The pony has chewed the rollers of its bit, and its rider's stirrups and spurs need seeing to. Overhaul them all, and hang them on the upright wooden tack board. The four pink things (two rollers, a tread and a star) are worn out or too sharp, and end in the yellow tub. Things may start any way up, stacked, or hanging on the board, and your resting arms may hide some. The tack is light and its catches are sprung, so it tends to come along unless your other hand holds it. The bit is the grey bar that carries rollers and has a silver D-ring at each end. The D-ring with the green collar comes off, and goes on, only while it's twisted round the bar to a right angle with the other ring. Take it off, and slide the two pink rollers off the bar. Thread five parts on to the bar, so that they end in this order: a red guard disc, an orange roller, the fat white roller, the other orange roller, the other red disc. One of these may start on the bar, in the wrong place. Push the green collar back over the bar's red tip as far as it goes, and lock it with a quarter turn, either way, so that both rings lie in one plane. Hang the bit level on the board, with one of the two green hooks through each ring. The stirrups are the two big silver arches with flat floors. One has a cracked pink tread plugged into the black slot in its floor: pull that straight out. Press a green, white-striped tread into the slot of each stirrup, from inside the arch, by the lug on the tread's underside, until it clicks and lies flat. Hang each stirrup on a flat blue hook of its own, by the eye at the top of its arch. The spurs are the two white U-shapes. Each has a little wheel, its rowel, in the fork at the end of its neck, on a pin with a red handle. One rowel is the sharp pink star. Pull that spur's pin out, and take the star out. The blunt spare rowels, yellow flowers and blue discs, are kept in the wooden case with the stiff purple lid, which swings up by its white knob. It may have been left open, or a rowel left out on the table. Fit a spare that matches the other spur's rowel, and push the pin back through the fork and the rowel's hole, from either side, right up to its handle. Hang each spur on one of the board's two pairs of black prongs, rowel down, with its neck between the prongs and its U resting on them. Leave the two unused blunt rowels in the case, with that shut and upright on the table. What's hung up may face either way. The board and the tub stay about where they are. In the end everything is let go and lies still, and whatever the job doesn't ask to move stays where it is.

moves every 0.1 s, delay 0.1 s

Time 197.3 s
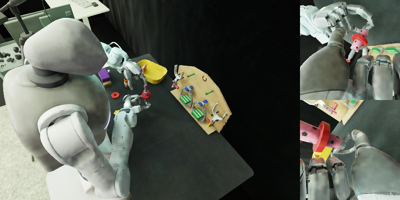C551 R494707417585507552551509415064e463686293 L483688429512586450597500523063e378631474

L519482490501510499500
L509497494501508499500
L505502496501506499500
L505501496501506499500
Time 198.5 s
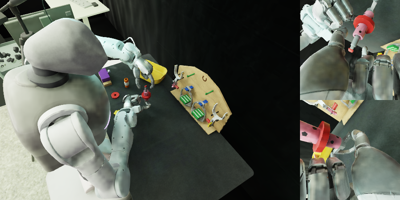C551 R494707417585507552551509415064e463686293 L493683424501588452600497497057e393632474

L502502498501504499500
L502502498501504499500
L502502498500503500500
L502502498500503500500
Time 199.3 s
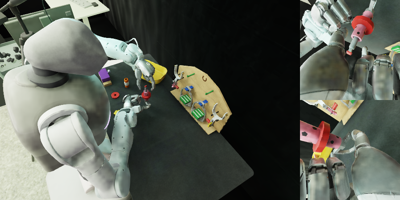C551 R494707417585507552551509415064e463686293 L494686423498588453599496488057e397633473

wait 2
L500504497500501501500
L500509495
L500510494500501502500
L500510495
L500508496
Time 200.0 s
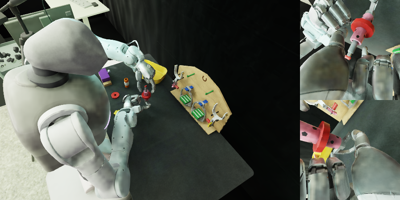C551 R494707417585507552551509415064e463686293 L495689421496588453599498487057e399634473

L500506497
L500503498500500500460
L500501499500500500460
L500500500500500500473
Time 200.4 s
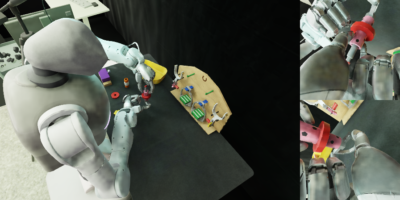C551 R494707417585507552551509415064e463686293 L494691420495588453599498487027e400635472

L500500500500500500479
L500500500500500500479
L500500500500500500479
L500488500
L500475500
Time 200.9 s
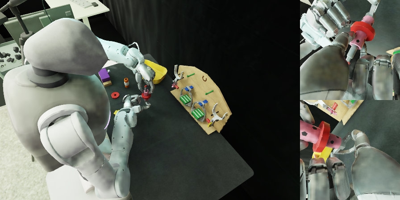C551 R494707417585507552551509415064e463686293 L494690420495588453599498487025e399635472

L500470501
L499471500
L499471500
L499471501
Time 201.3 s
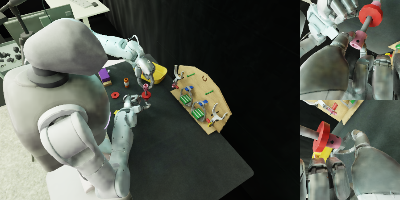C551 R494707417585507552551509414064e463686293 L494678420495588453599498487025e398631474

L497470504
L495469506
L497483504
L500497501
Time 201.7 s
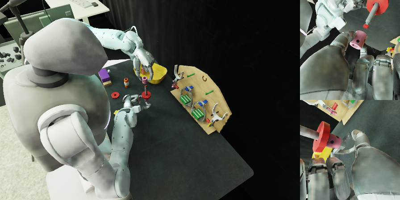C551 R494707417585507552551509414064e463686293 L493666421495588453599498487025e396627475

hold
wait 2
L503502504500498500490e500501500
L513507514501494500490e503504499
L527513527501488499490e508507497
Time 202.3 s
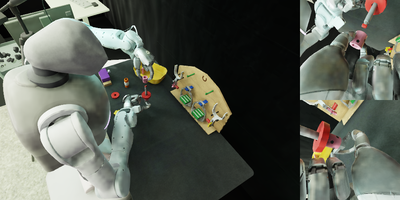C551 R494707417585507552551509415064e463686293 L495666423496589454599498489025e396627474

L536520539502483498490e511511496
L539528550503480499490e513514495
L538535560503477500490e515517493
L534541566504474501490e515519491
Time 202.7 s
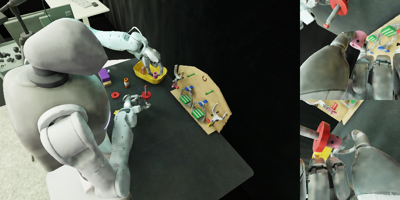C551 R494707417585507552551509415064e463686293 L508675439508590457599497513025e400631473

L526547569505473502490e515520490
L515551569505474503490e514521489
L505552567505475504490e513521488
L496551560505476505490e511519488
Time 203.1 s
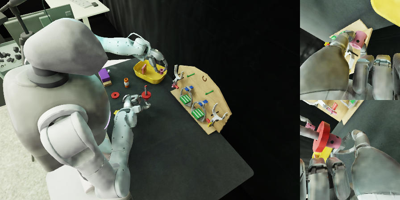C551 R494707417585507552551509415064e463686293 L520698474522594472583497555025e407641468

L488548551505479505490e509517489
L485540540504483505490e507515490
L486530528503488504490e505511492
L492517515502493502490e503506495
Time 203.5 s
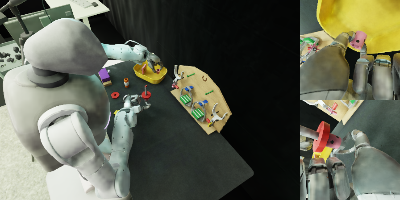C551 R494707417585507552551509415064e463686293 L514717495521597485563498577025e411648463

L497506506e501502498
hold
hold
hold
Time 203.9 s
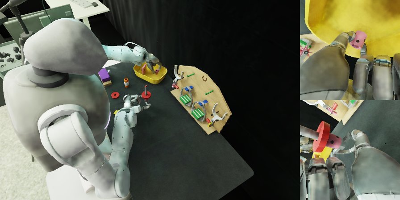C551 R494707417585507552551509415064e463686293 L513720498520597487560498580025e412649462

hold
L500505500
L500510500
L500511499
L501511499
L501506499500501500521
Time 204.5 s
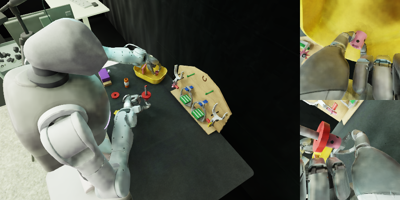C551 R494707417585507552551509415064e463686293 L513724498520597487560498580025e414650461

L501501499500501500521
L500500500500500500515
hold
hold
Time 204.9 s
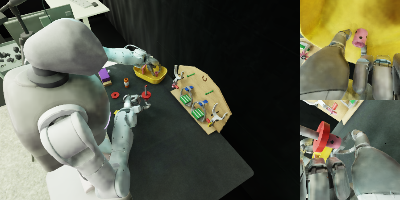C551 R494707417585507552551509415064e463686293 L513725498520597487561498579039e414650460

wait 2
L500485500
L500470500
L499464502
L499463502
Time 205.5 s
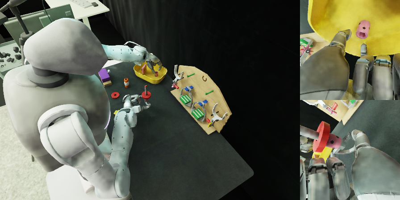C551 R494707417585507552551509415064e463686293 L513717498520597487561498579039e411648464

L499462502500500500537
L499462501500500500537
L500462501500500500516
L500462501
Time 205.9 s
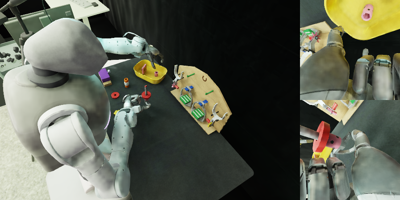C551 R494707417585507552551509415064e463686293 L513700498520597487561498579074e406642468

L500479501
L500495500
hold
hold
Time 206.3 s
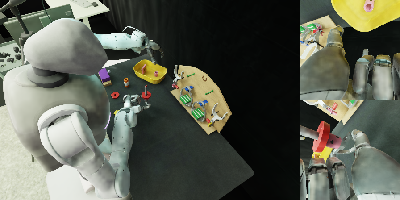C551 R494707417585507552551509415064e463686293 L513692498520597487561498579075e404639470

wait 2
L501500492500503499500e499500500
L506499471499512498500e497499501
L509498443497523496500e497497502
L504497420496532495500e494495503
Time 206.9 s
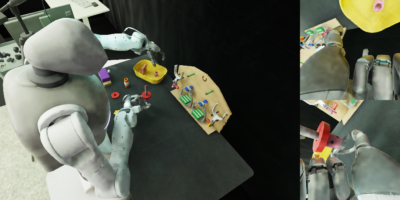C551 R494707417585507552551509415064e463686293 L515692488520596483571498570075e403639470

L491499406494538496500e493495504
L476501401492539497500e492495504
L464501406491538498500e492495504
L458500420492534499500e494495503
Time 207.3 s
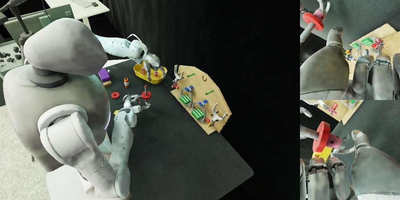C551 R494707417585507552551509415064e463686293 L508692446509592463598498520075e401637471

L462499440493526500500e495496502
L475499466495515500500e497498501
L491499489498505500500e498499501
hold
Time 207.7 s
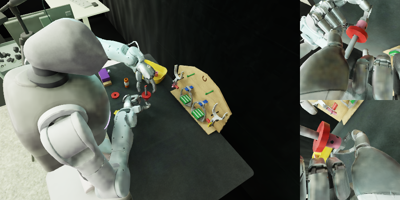C551 R494707417585507552551509415064e463686293 L495692425496588453599498488075e399635472

hold
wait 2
L500504497
L500508494
L500509494
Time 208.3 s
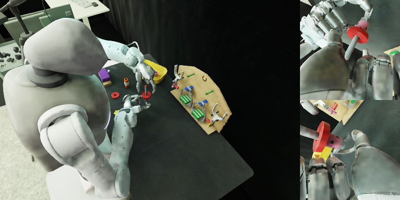C551 R494707417585507552551509415064e463686293 L494692424496588453599498488075e399636472

L500508496
L500507497
L500506497
L500503498500499500460
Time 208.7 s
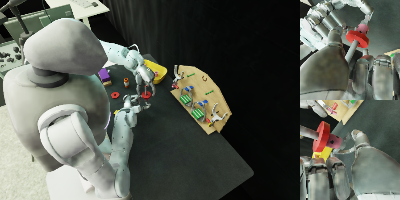C551 R494707417585507552551509415064e463686293 L494696422495588453599499488075e400637472

L500501500500499500460
L500500500500500500460
L500500500500500500460
L500500500500500500460
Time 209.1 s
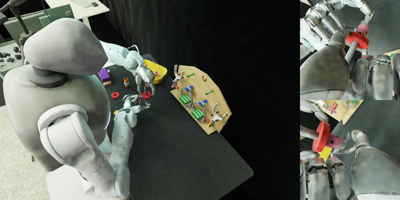C551 R494707417585507552551509415064e463686293 L494697421496588453599499488052e399637472

L500500500500500500460
L500487500
L500473500
L500469501
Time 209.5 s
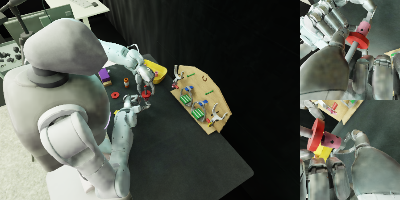C551 R494707417585507552551509415064e463686293 L494693421495588453599499488052e399636472

L500470501
L500470501
L500470501
L500471506
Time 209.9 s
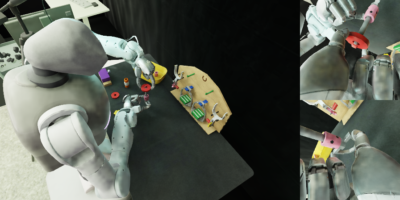C551 R494707417585507552551509414064e463686293 L494681421495588453599499488052e397632473

L499471510
L498472517
L499473524
L500484515
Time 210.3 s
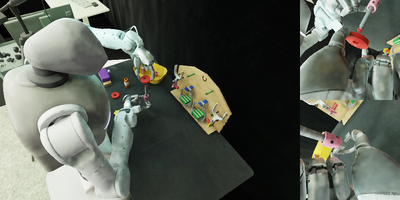C551 R494707417585507552551509414064e463686293 L494667427495588453599499488052e395627475

L500496503
hold
hold
L504506502500497499490e500503500
L514523508499490498490e501510498
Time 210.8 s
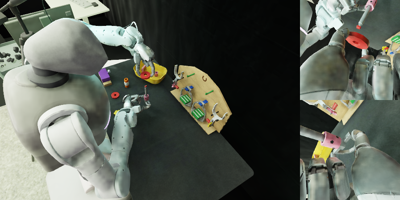C551 R494707417585507552551509414064e463686293 L494665430496588453599498489052e395627475

L524543516499482498490e502520496
L527561524499475498490e502528494
L524574530499470499490e500532492
L513582533499468501490e498534490
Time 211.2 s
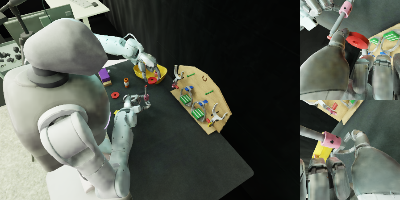C551 R494707417585507552551509414064e463686293 L504686439514588454598495521052e395635473

L501581532499468502490e495533488
L490573528500471504490e494529488
L485558521500477504490e494523490
L489535513500486502490e496514494
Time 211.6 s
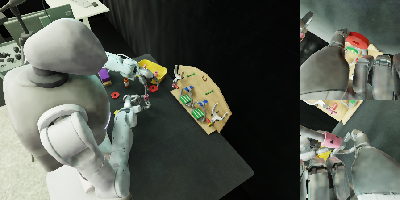C551 R494707417585507552551509414064e463686293 L504719452530588464578499562052e393648469

L496512504500495501490e499505498
hold
hold
hold
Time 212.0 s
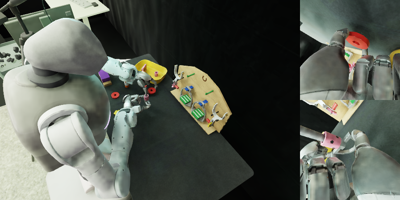C551 R494707417585507552551509414064e463686293 L502725454532589467573500569052e392651467

hold
L500504500
L500509500
L500509500
L500508500
L500507500
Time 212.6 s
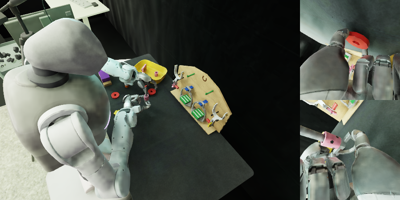C551 R494707417585507552551509414064e463686293 L502728454532589467573500569052e393652466

L500505500
L501502500500500499521
L501501500500500499521
L500501500500500500515
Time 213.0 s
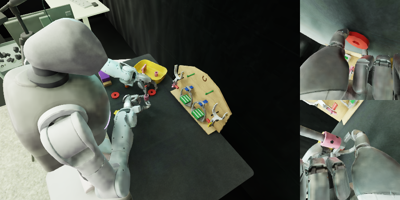C551 R494707417585507552551509414064e463686293 L502729454532589466573500569059e393653466

hold
hold
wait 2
L498483493500505500500
L496467486500510500500
